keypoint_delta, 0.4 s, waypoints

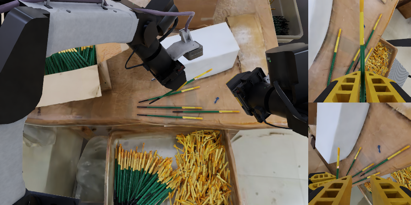R 165 506 252, -29 78 56, 57 61 -55, 23. L 30 537 292, 50 85 -18, 42 -42 -80, 5. Camera 651, -6 91 41, 100 7 0

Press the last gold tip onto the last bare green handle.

R530469476511507498514498508 L523523485476519524481509520
